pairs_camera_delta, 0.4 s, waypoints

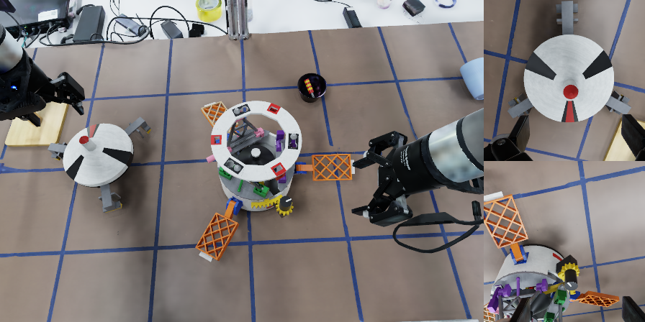R 208 49 568, -39 32 86, -16 90 -41, 87. L -389 -93 670, 4 43 90, -95 29 -10, 88. Camera 803, -4 -42 -91

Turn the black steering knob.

done
